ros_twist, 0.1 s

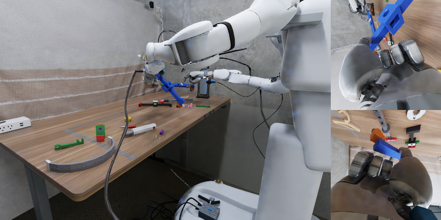R 548 -292 147, 56 19 -80, -78 45 -44, 25, tips -48 -145 233, -46 -178 233, -20 -142 134, 1 -143 131, 21 -149 123. L 564 31 237, -20 -96 -21, 69 1 -72, 17, tips -62 152 217, -63 179 218, -32 149 122, -11 151 120, 9 157 112. Camera -16 916 329, 50 -82 -27, -85 -52 0

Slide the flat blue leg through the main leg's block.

right_twist: {linear: {x: -0.041, y: 0.161, z: 0.074}, angular: {x: -0.31, y: -0.51, z: 1.13}}
right_gripper: {position: 0.000}
right_thumb: {thumb_x: 0.000, thumb_y: 0.000, thumb_z: 0.000}
right_index: {index_x: 0.000, index_y: 0.000, index_z: 0.000}
right_middle: {middle_x: 0.000, middle_y: 0.000, middle_z: 0.000}
right_ring: {ring_x: 0.000, ring_y: 0.000, ring_z: 0.000}
right_little: {little_x: 0.000, little_y: 0.000, little_z: 0.000}
left_twist: {linear: {x: 0.000, y: 0.000, z: 0.000}, angular: {x: 0.00, y: 0.00, z: 0.00}}
left_gripper: {position: 0.000}
left_thumb: {thumb_x: 0.000, thumb_y: 0.000, thumb_z: 0.000}
left_index: {index_x: 0.000, index_y: 0.000, index_z: 0.000}
left_middle: {middle_x: 0.000, middle_y: 0.000, middle_z: 0.000}
left_ring: {ring_x: 0.000, ring_y: 0.000, ring_z: 0.000}
left_little: {little_x: 0.000, little_y: 0.000, little_z: 0.000}
